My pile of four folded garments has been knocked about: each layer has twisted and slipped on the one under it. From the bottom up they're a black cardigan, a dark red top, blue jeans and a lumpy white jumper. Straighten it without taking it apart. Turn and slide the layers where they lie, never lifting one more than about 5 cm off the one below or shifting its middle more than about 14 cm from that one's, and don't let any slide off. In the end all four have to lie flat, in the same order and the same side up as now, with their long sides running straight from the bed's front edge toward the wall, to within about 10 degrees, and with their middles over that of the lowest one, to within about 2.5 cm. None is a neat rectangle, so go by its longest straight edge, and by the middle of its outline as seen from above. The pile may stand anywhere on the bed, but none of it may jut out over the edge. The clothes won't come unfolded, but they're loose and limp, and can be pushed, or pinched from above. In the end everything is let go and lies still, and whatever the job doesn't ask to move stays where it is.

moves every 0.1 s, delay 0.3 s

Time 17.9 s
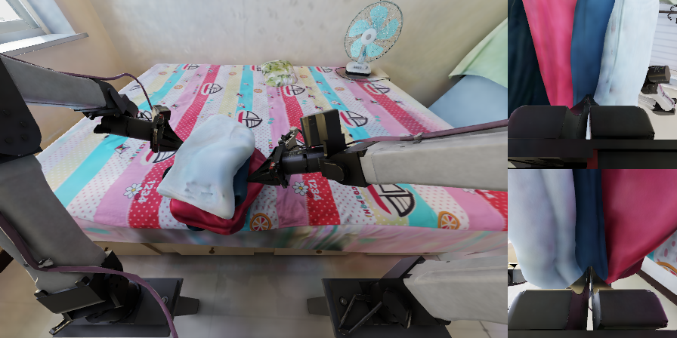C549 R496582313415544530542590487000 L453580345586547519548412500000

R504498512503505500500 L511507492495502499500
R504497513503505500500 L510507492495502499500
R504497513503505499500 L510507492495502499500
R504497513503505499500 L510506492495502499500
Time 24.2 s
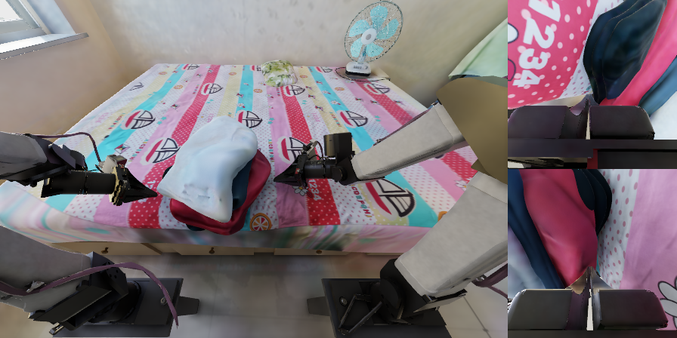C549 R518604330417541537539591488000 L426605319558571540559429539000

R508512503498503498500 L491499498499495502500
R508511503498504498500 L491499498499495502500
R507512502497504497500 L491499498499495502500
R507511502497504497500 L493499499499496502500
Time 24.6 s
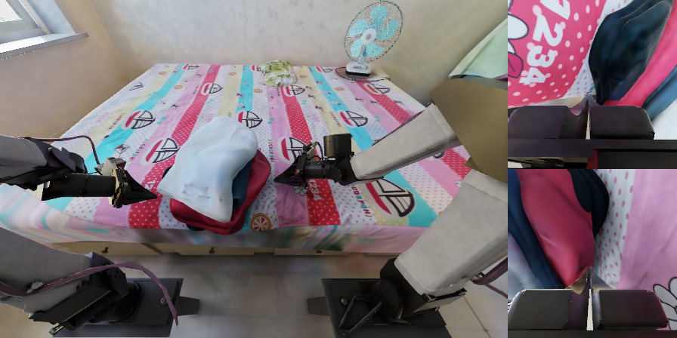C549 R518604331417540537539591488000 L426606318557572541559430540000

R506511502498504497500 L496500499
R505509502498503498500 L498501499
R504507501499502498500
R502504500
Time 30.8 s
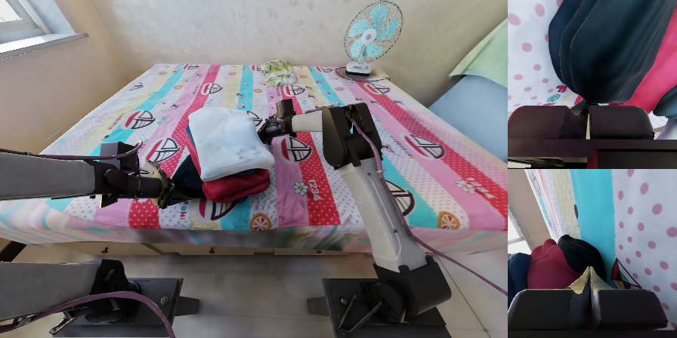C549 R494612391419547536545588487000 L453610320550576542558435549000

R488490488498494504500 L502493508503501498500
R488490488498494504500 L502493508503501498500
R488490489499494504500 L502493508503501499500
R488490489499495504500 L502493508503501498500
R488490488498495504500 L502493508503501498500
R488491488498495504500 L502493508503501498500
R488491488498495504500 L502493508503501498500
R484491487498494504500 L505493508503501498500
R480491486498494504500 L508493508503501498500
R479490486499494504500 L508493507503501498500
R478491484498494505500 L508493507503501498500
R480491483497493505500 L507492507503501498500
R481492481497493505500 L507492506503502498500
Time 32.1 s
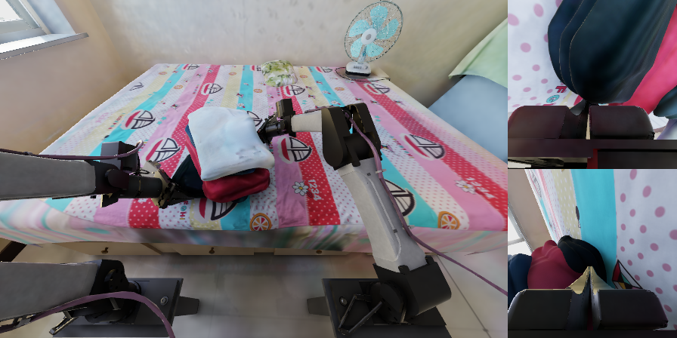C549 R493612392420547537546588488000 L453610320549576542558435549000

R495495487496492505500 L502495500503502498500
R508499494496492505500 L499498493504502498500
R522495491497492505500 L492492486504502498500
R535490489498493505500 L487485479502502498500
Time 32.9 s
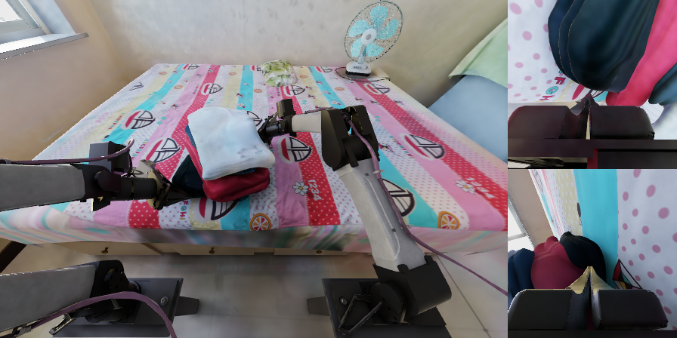C549 R494612389415544529542590487000 L451605317550573546557432547000

R551483501504505497500 L474494511506510496500
R553484497503505496500 L472493512506511495500
R553485495503505496500 L469493515506510495500
R552482493504505496500 L469492518507510495500
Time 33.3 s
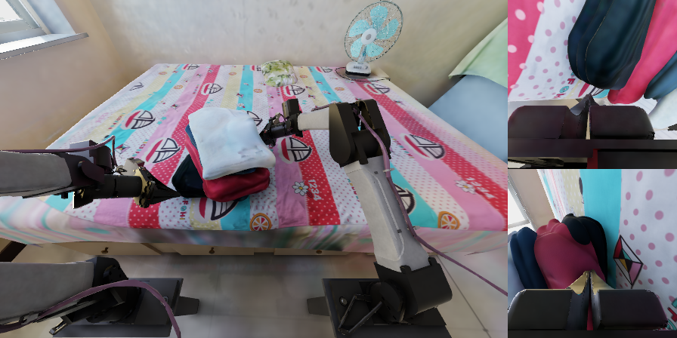C549 R499607384412541524539591489000 L443604319555570545555429544000

R550481490504505496500 L470490521507509494500
R548481487503506496500 L468490523507509494500
R544482484503506496500 L474488527508508494500
R540483481502506495500 L480487531508508494500
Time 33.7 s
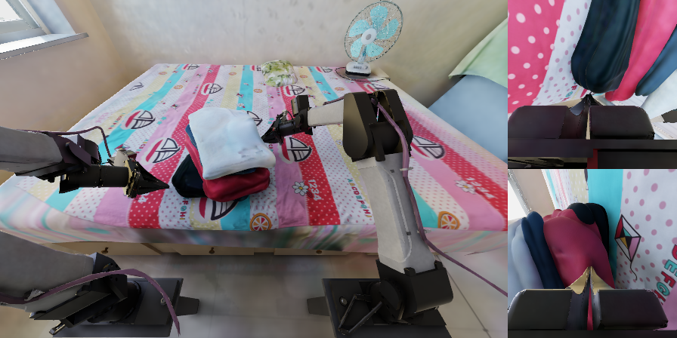C549 R506601378412541523539591489000 L432600327562566543554424538000

R537485480502506495500 L485486532507507493500
R534489477502506495500 L500488531505507492500
R532494478502506495500 L513490526504507492500
R530498481502506495500 L521491520502507492500
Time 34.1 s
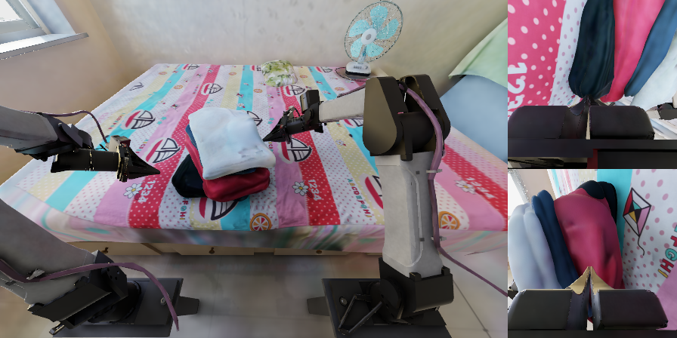C549 R510594371411540523539592491000 L424595338568560543553420528000

R529501488502507495500 L520494514500505492500
R529505491502507495500 L517497509499503492500
R530509493501507495500 L515499507498502492500
R530511494501507495500 L515500505498502493500
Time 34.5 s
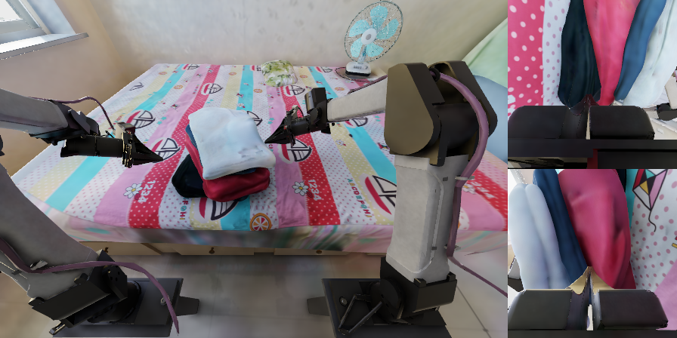C549 R511590362411540522539592491000 L428591347573554542551416519000

R530511497502507495500 L513501504497502493500
R530509498502507495500 L511502502497502494500
R530508499502507495500 L510502502497502494500
R529507499502507496500 L509502503498502495500
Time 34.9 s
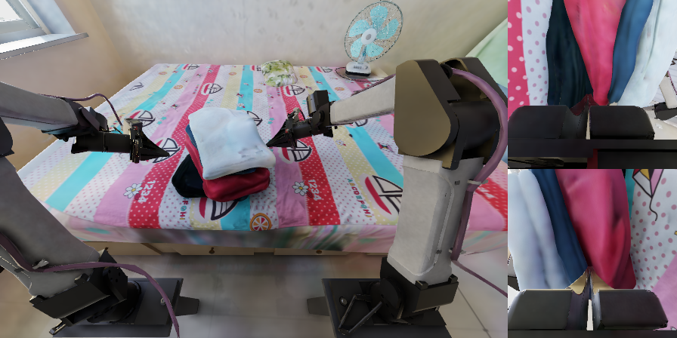C549 R512591358411540521539592491000 L433589349576551541549414516000

R529508499502507496500 L509502503498502495500
R529508499502507495500 L508503502498501495500
R528507501502507495500 L505504501497501495500
R528506504502507495500 L504505498496501496500
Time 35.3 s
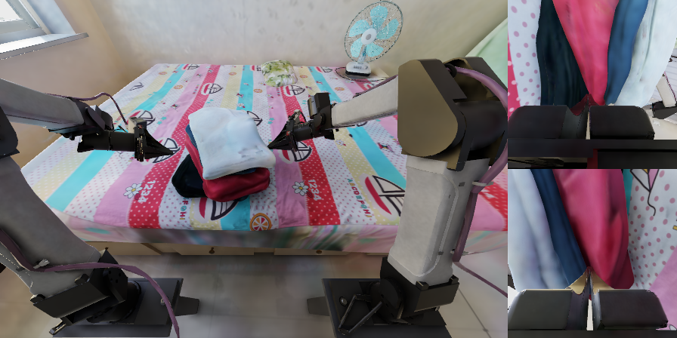C549 R513592356411540521539592491000 L436589350577549540547413515000

R528506504502507495500 L503506497496501496500
R528506505502508495500 L502505497496501496500
R527506505502508495500 L502505497496501496500
R523506505501507495500 L502505497496501497500
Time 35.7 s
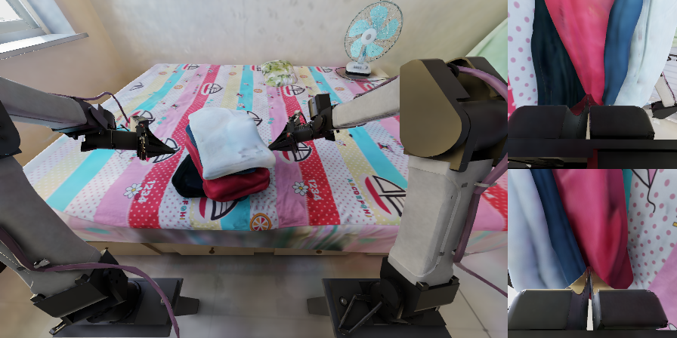C549 R513592356411540521539592492000 L436588351578548540547413514000

R514506504501504496500 L501504498497500498500
R506506501500502497500
R502505499
R501503499
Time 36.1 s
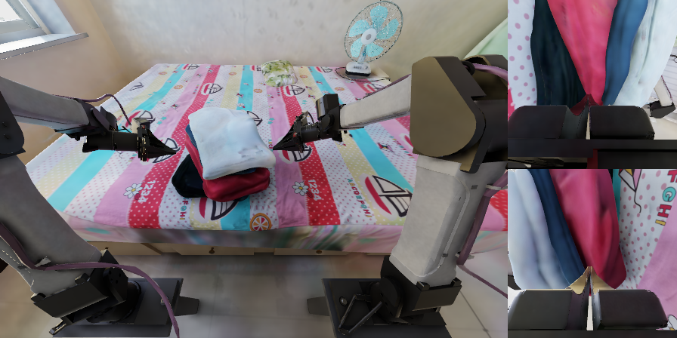C549 R519592357413542526541591491000 L437590351579547538545412517000

hold
hold
hold
hold
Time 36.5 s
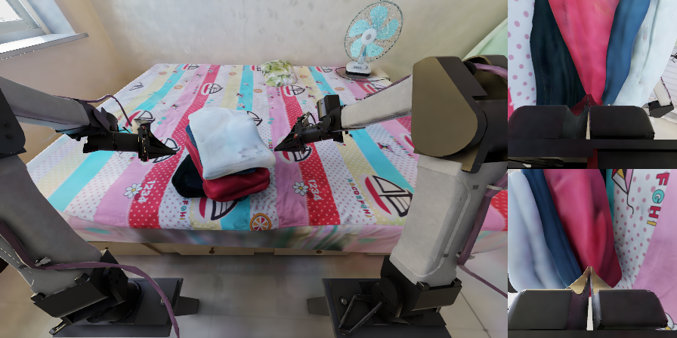C549 R520594357414543527542590490000 L437590351579547538544412517000

R493503496 L506505505
R486507492 L512510511
R480510489 L518514514
R476510487 L520517511496499498500
R473506486 L519515505494498498500
R472501487497501501500 L518512499492498498500
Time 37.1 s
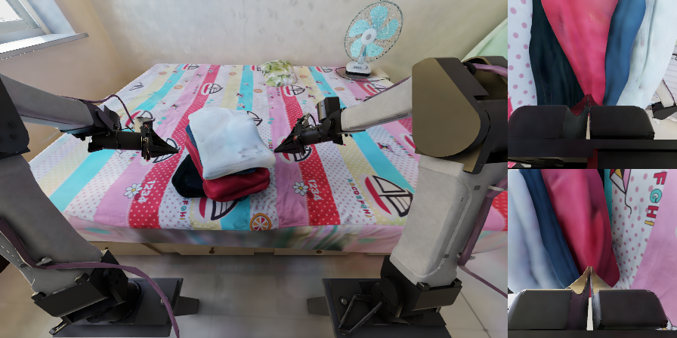C549 R518596355414543528543590492000 L440591355579546540546412511000

R476498488498502501500 L511510497492498499500
R480497488497502500500 L505510499493498500500
R480497487496501501500 L501510500495499500500
R478497485497499502500 L499510502496500501500
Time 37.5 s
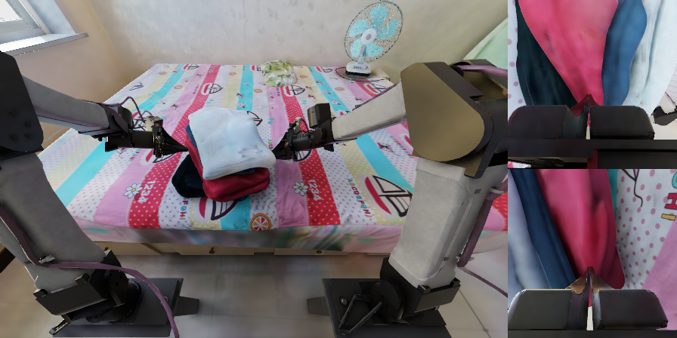C549 R512598352415543529543590493000 L444592358580545539544411512000

R474497480496498503500 L496509505497500501500
R470496475496497503500 L493509508499501502500
R465496471495496504500 L491507510
R463497469495495504500 L489506511501502502500
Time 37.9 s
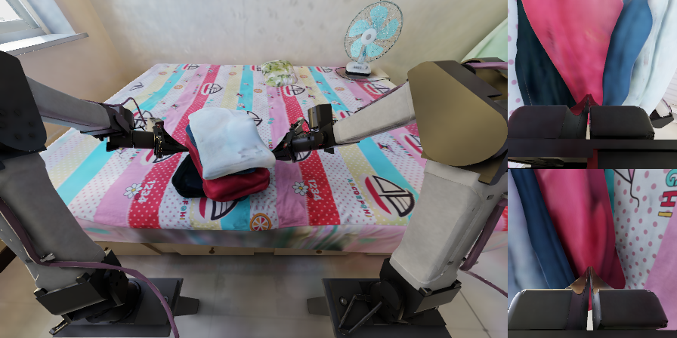C549 R512598351418545535545589491000 L444593358581545537543411516000

R462496469495495504500 L489505510
R462495470495495504500 L490505509501502502500
R461495469495494505500 L490504509502502502500
R462494470495494505500 L490504509502502501500
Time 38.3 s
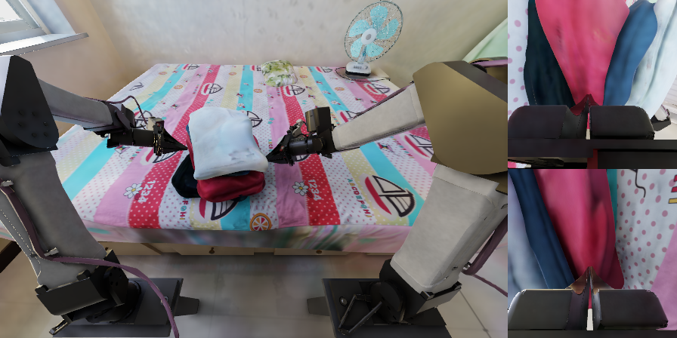C549 R508598347419546538545589490000 L442594362581546535543411517000

R468493475496495505500 L493504505
R470492478496495505500 L495503504
R472492479497495505500 L496502504
R471492479497495505500 L495502504500501500500
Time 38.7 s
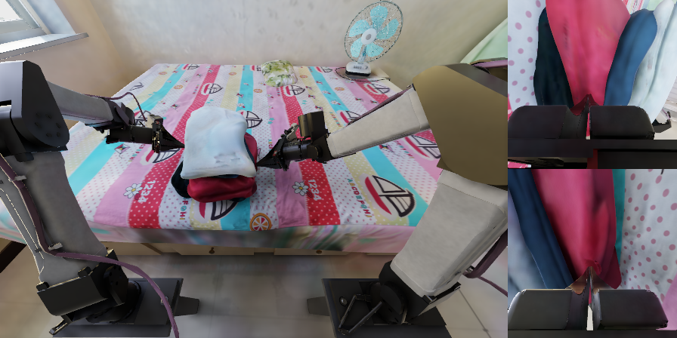C549 R502598342420546537545588489000 L439594365581547535545412514000

R473492481497495505500 L496502502
R474493482497495504500 L497502502
R475493483497495504500 L497502502
R474493482498495504500 L496502503500501499500
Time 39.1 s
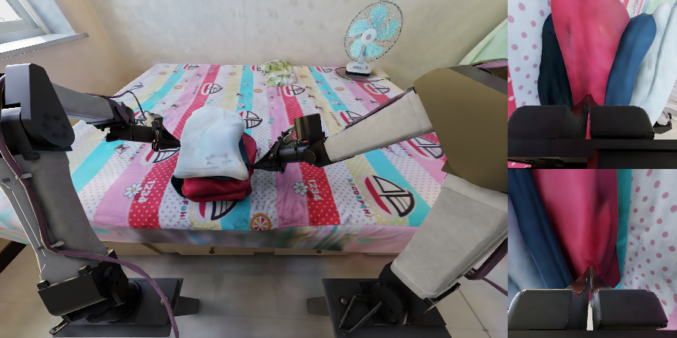C549 R499598340420546538545588488000 L438595367581547534545412514000

R474493482498495505500 L496502503
R476493483498495504500 L497502502
R478493486498496504500 L498502500
R480493488498496504500 L499502499
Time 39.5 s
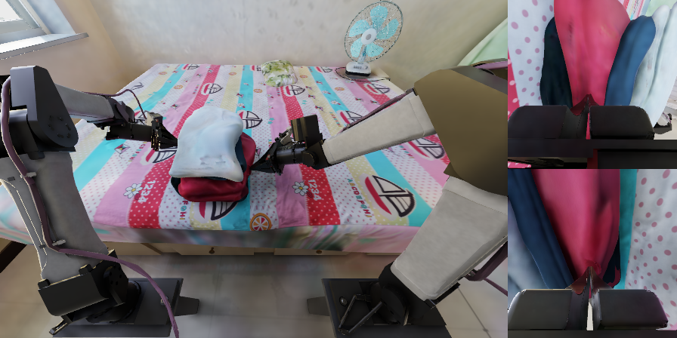C549 R497598338420546538545588488000 L437595368582547533546412513000

R482493488498495504500 L500502498
R482493489498495504500 L500502498
R482493489498495504500 L500502498
R482493489498495504500 L500502498
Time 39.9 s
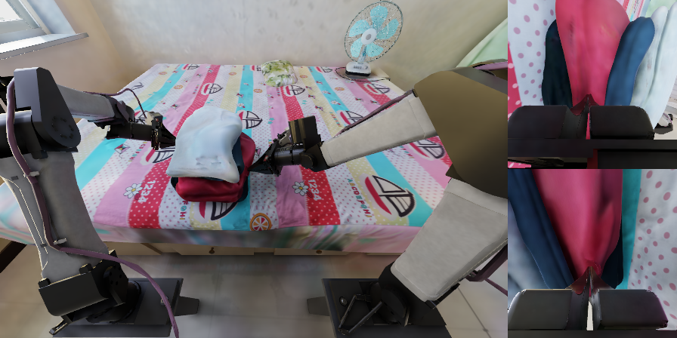C549 R496598337420546538545588487000 L437595369582547534546412512000

R484494490499495504500 L500502498
R488494493499496504500 L501501498
R489494494499496503500
R489494494499497503500
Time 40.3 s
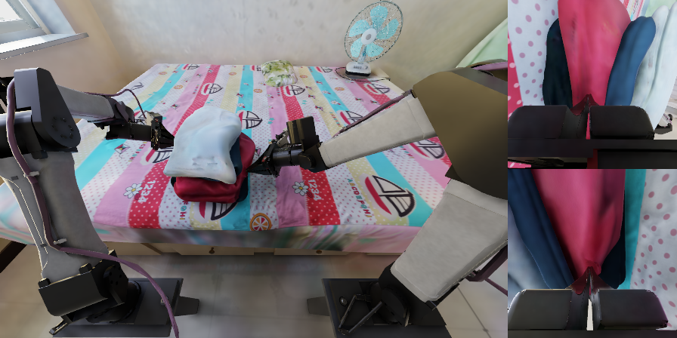C549 R495597336419546537545588487000 L436595369582547534545412512000

R490494496500497503500
R493495497500497503500 L501501498
R496495500500498503500 L502501498
R497496501 L503501498
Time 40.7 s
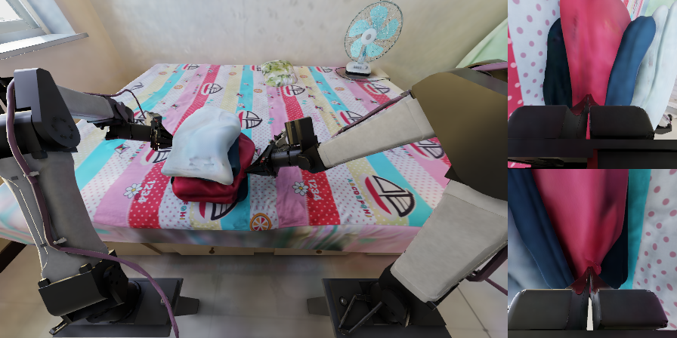C549 R493597334418546535544589487000 L436595369582547534545412512000

R498497502 L503501498
R499498503 L503501498
R500499504 L503500499
R500499504 L503500499
